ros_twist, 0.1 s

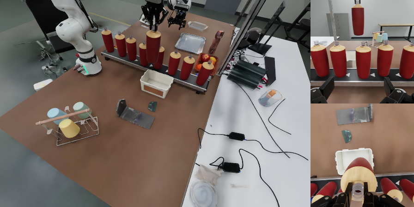R 524 -474 463, -1 -1 -100, -100 0 1, 24. L 482 -1 277, 2 -97 -26, -100 -3 0, 88. Camera 835 -1113 772, -22 55 -81, 89 45 6

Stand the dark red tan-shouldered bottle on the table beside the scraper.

right_twist: {linear: {x: 0.009, y: -0.119, z: -0.082}, angular: {x: 0.03, y: 0.00, z: -0.01}}
right_gripper: {position: 0.000}
left_twist: {linear: {x: 0.000, y: 0.000, z: 0.000}, angular: {x: 0.00, y: 0.00, z: 0.00}}
left_gripper: {position: 0.088}
